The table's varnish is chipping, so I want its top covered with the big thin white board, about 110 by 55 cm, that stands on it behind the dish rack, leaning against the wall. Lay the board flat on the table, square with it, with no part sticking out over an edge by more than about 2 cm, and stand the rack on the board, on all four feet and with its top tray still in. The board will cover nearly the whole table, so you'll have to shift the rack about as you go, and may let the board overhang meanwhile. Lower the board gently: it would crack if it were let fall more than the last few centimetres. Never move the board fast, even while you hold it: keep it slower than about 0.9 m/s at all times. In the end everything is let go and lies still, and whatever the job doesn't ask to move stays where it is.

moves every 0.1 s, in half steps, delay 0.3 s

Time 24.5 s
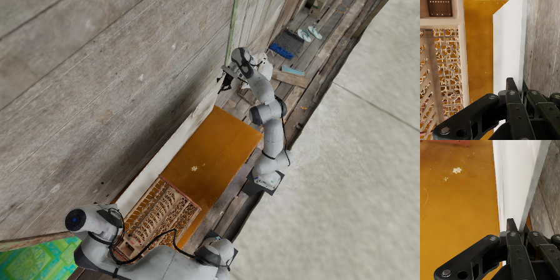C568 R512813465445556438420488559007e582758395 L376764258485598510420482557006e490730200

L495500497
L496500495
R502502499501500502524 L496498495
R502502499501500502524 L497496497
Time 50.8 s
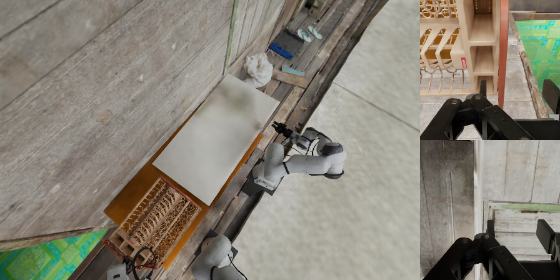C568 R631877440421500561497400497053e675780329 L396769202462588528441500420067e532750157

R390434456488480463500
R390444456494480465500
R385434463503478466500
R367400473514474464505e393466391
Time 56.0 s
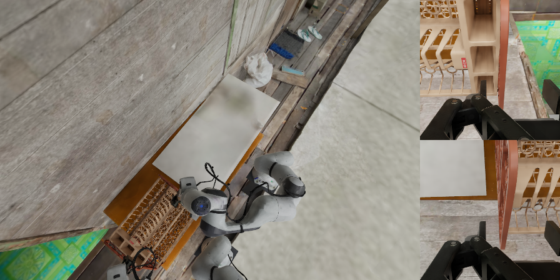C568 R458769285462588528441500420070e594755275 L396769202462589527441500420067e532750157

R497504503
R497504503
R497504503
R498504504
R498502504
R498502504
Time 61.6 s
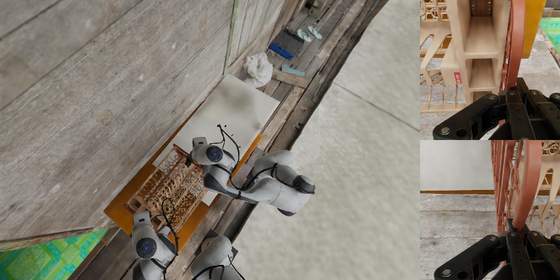C568 R471774335462589525443499418006e603753277 L412776251461589525443498418006e531745164

R569494659 L569474651
R567496661 L566470651
R561498663 L565470652
R559500667 L565470655
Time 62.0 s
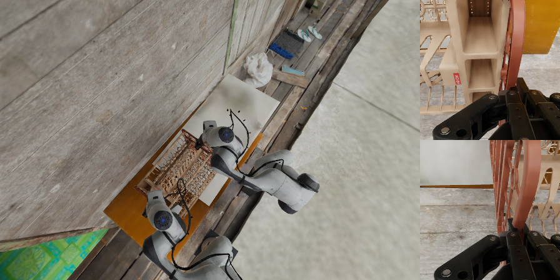C568 R482773358461588527442499419006e606751279 L423776274460588526442498418007e529741170

R559502670 L566470656
R553504659500496494494 L560470646
R548504650500496494494 L556470635503498495493
R537510628500496494494 L546474613502498496493
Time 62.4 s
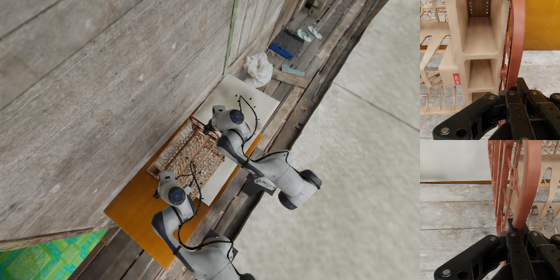C568 R493772380460587527442499419007e606747284 L433776296459588526442498418007e525736179

R530514610499498493493e499450582 L539476596
R519522588499498493493e501458572 L528482573
R511528572499496493493 L521484556
R500534550499496493493 L510488534
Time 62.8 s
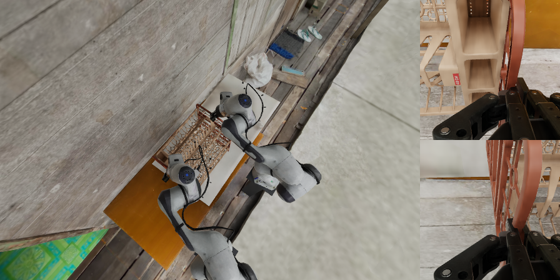C568 R502772399459587527442498419007e604742291 L442777315461588527442499418007e519732189

R494540534499496493493 L504492517
R491542523501496492493 L501492507
R490542519502496493493 L500494500
R490544516501496492493 L500498497
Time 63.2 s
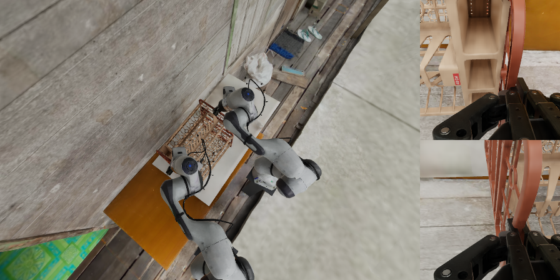C568 R505774407459587527442498419007e603739295 L445780323462589527442500418007e516730195

R490546513499496493493 L502502496
R491548511498496491493 L499506493
R491550508498496491493 L498510491
R490548506498496491493 L498512488
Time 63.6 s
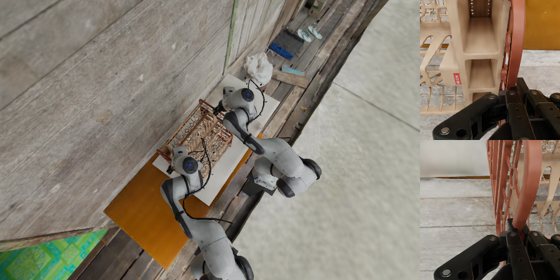C568 R505776408458587528442498419007e604739295 L446781325462588527442500419007e516730196

R488548505498496491493 L498514488
R487546503498494491538 L498514486497496500538
R488546502498494491538 L498514486496496501538
R487544500495494491538 L499514483496496501538
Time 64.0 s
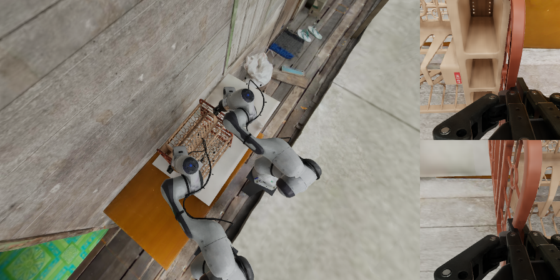C568 R506777409458586529441499419007e604739295 L446781326462588529442501419006e516730196

R488544502495496491525 L501506486497496500527
R488542502495496491512 L504496489498498501515
R488542502495496491500 L510486497
R488538505496498493500 L513482500
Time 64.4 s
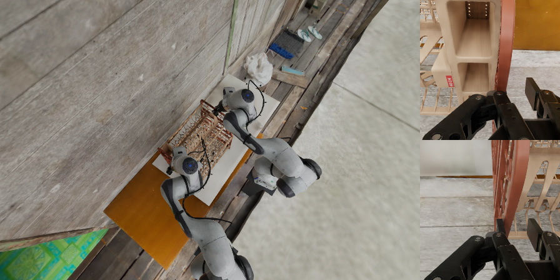C568 R506777409458586529442499419038e604739295 L445784325462588527443500418035e516730196

R491528508498498494500 L513482500
R495516509 L507482496
R498504507 L505486493
R500496503 L502490493
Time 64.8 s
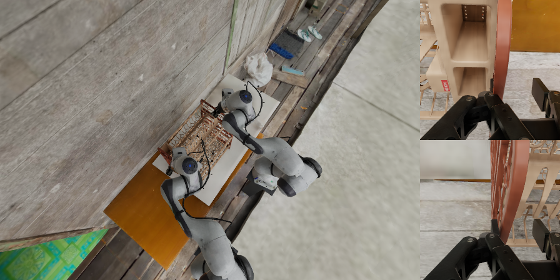C568 R505781409460587527444500417044e604738297 L445785324462589526443500418044e516730196

R500490500 L502496493
R500488497
R500490497
R502496496
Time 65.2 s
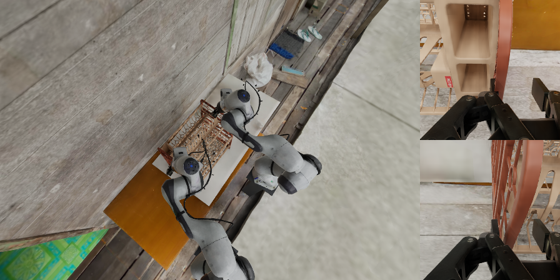C568 R504784410461588526444500417044e604737300 L445782324461588527443500418044e517730196

R503500497
R505502496
R505502496
R505502496
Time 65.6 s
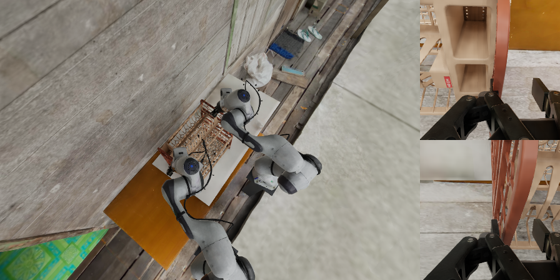C568 R504782410461588527443500418044e604737300 L446782323461588527443500418044e517730195

R505502496
R505502496
R505500496
R503500497
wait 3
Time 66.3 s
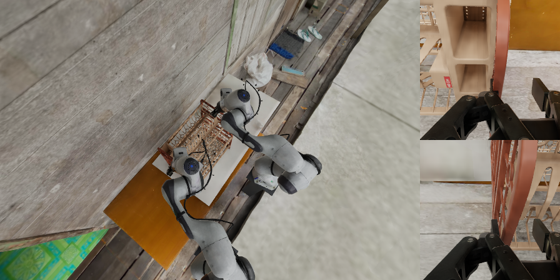C568 R504783410461588526443500418044e604737299 L446782323461588527443500418044e517730195

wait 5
R504482499500502500506 L501492502
R506460498500502500506 L503482500
R512418498500502500518 L506462498500500500508
R517382501500502500512 L509444495500500500508
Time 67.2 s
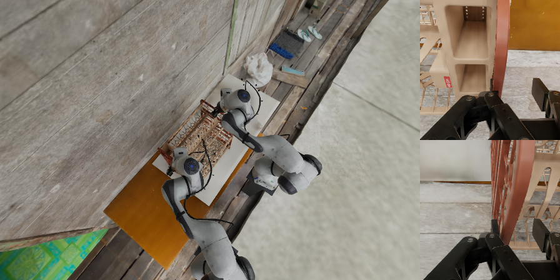C568 R504782409461588527443500417044e605737299 L445782323461588527443500418044e517730195

R544392544500516500517 L512430495500500500512
R569416585498530501507 L515426493500502500505
R590466626497542500507 L515424490500502500510
R597504646496546501500 L515426487502504499506
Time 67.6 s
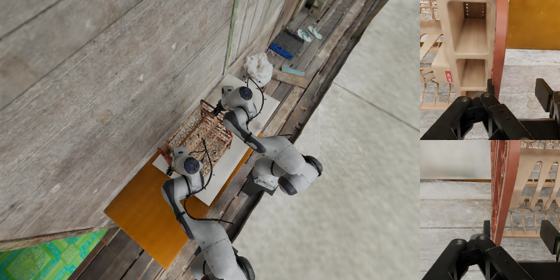C568 R506772408462588527442500418061e605738298 L446778323461588526444499417052e517730195

R593536654494546500500 L513428478500504497511
R587552659496546501500 L510432471500504497506
R580572660496544501500e474466584 L505438459500504497509
R577588657497542503500e479466593 L500446450
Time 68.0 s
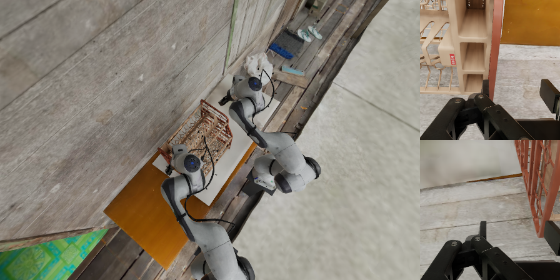C568 R522765423469588536426501433068e601737299 L447768322460588526445499417062e517730195

R571604650497538503505 L495458441502504499505
R568614644498536504505 L491468437
R569620638498534504506 L489480434
R569622635500534503500 L487490432
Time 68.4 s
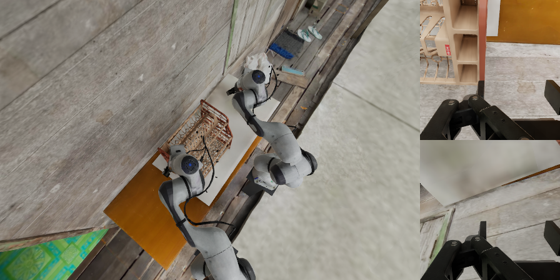C568 R537774444479589541412501453069e596734307 L445760317460588525445499417071e518731193

R569624635498534501500 L488498429
R566626635498534501500 L489502428
R565626636500534503500 L491502427
R563628638500534503500 L491502427
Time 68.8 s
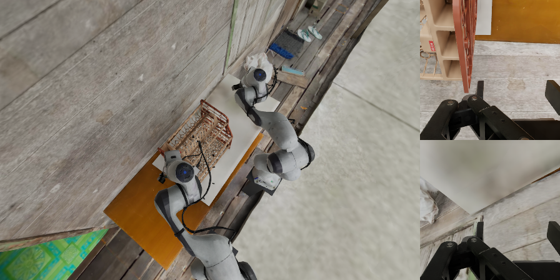C568 R551791462487589544404500471074e594731319 L441756309460588525445499417072e519732189

R563628638498534504500 L491502427503504500505
R560626640500532506500 L489504428503504500505
R560626646500532506506 L489504428502506499506
R560626649501532507506 L489504428
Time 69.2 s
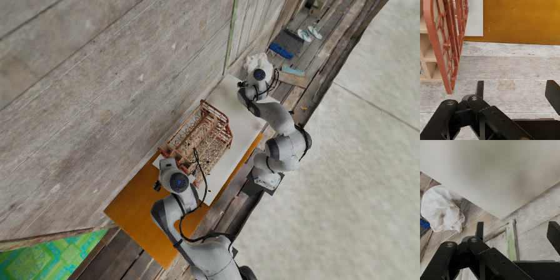C568 R564808479497589545401502490074e593729336 L437756300461588525445499416072e522733185

R560630649499532508507 L489502428
R561632650499532508500 L489502431
R564634650501532507500 L489502431
R561636650501532507500 L489502431
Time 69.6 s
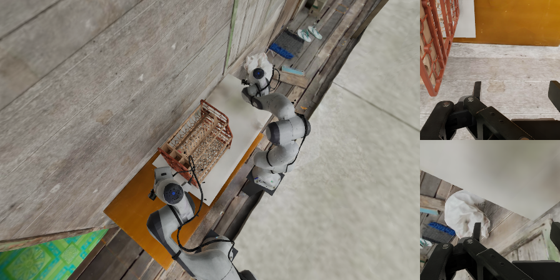C568 R577825495506589545400503509080e597732357 L433756290461589525445499417078e524735180

R557638648501532507500 L489502431
R552640649501532504500e492624655 L489502431
R555640650501532502500e486638651 L488502429501504502505
R557642648500532500500 L488502429503504503505
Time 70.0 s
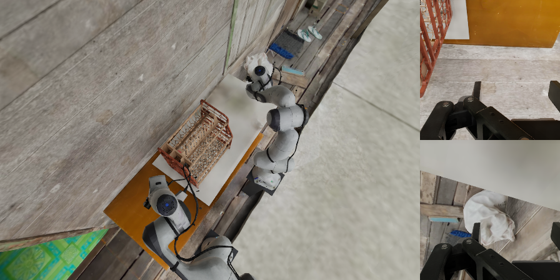C568 R591842512513590542404501528081e602741378 L429755281462589525444500417078e526737176

R556646644500532500506 L486502431501504504506
R557648643500532500506 L485502429
R547656625501528502506 L485502429
R533664608501522502500 L484502428
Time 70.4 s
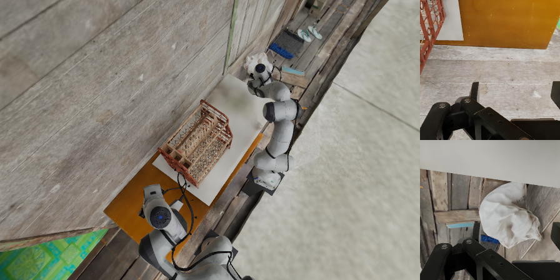C568 R603859530520590539411500545082e602757396 L425755272462589526444501417083e528739173

R508670574500514503500 L484502428
R490670550501510504500 L482502426
R476652528501504504500 L485502432
R472632516 L485502439
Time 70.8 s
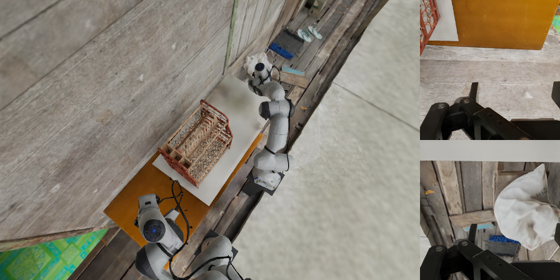C568 R614877545526590536418502557088e603779410 L422755263463589527444502417084e529741170

R472602513 L493504451
R476582512 L495504460
R479558512 L500504472
R481544511 L503504479
